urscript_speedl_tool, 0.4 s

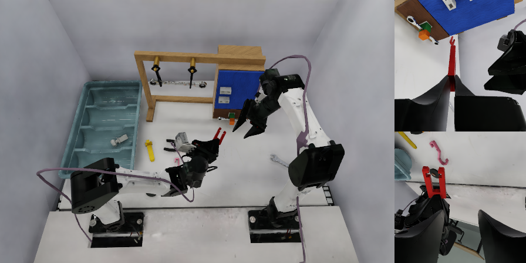R 169 697 437, -47 88 2, 82 44 -37, 47. L 76 732 414, 27 10 96, 45 -89 -3, 8. Camera 942, 1 85 53, 100 -1 0

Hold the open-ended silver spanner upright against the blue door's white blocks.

speedl(in_tool([0.039, 0.113, 0.028, -0.24, -0.09, -0.37]), a=5) # right
rq_move(122) # right
speedl(in_tool([0.003, 0.002, 0.059, 0.00, 0.27, -0.32]), a=5) # left
rq_move(255) # left
